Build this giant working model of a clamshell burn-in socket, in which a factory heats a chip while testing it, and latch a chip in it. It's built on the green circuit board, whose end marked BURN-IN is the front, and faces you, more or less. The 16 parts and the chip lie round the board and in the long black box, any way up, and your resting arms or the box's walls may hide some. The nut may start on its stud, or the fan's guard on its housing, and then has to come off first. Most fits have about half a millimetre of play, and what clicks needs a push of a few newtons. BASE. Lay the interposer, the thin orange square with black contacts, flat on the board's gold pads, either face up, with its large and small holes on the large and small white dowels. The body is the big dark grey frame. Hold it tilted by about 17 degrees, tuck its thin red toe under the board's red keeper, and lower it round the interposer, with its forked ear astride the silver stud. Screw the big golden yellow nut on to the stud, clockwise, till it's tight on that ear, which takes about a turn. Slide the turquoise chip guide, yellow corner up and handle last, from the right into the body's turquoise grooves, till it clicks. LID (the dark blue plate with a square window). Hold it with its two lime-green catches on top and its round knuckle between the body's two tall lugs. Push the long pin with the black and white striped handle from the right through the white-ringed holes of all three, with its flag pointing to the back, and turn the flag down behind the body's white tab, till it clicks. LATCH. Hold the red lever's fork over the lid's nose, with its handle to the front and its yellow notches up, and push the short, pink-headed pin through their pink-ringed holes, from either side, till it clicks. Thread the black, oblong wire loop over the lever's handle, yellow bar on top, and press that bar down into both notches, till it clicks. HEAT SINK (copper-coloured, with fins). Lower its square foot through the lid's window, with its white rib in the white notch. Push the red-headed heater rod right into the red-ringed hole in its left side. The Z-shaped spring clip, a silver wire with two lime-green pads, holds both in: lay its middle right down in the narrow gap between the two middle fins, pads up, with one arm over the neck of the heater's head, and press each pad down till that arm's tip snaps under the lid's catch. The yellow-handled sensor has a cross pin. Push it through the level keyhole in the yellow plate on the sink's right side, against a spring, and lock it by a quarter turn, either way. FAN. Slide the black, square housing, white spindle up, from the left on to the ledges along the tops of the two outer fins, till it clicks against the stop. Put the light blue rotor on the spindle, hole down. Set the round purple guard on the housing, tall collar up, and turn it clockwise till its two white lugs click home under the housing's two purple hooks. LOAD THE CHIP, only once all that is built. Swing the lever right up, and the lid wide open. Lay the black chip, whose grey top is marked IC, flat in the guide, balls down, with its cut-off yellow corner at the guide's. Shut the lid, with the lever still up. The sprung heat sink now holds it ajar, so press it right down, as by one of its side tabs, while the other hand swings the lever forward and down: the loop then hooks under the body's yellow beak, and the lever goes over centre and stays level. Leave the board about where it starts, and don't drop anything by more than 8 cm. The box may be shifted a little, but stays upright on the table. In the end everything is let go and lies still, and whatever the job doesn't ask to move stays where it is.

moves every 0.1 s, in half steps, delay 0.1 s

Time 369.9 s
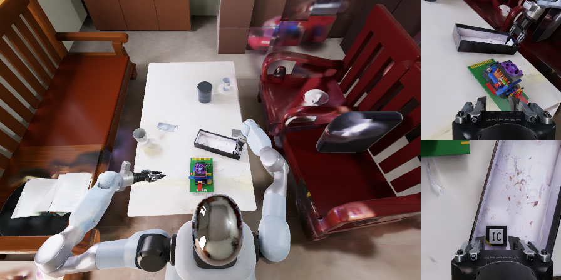C558 R551839438486599499506502600041e579726358 L439794378571559538567459438039e367724263

R494514496
R496514496
R496510498
R498506498500500502460
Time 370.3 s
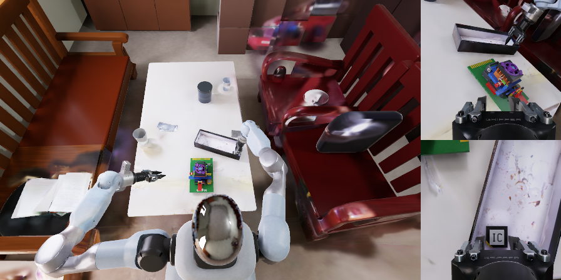C558 R550841438486599498505502600041e578728358 L439794378571559538567459438039e367724263

R498504498500500502460
R498504498500500500471
R494504496500498500475
R494504496500498500475
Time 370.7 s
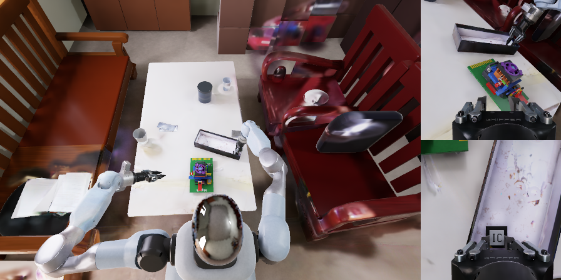C558 R551841438485599499506502600025e578728358 L439794378571559538567459438039e367724263

R496504496498500500475
R498502496
hold
hold
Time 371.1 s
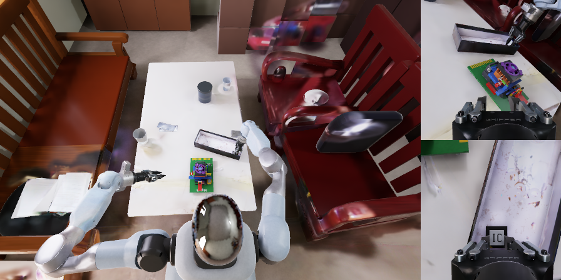C558 R550841438485599499505502600025e578728358 L439794378571559538567459438039e367724264

hold
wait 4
R500478498 L522518496508508497462
R500452498 L545538491517518493462
R500442504 L544552479512518495473
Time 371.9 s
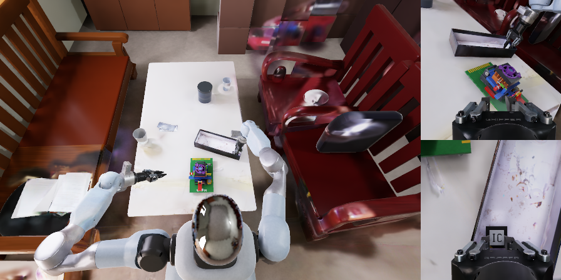C558 R550838437486599498505503600025e580725358 L445795379576553538561462431008e367717270

R500440504 L538562475508518499493
R498440500 L548560478512520495500
R500440504 L548554480512520495500
R497448492500508506490e539474487 L548556480512518495500
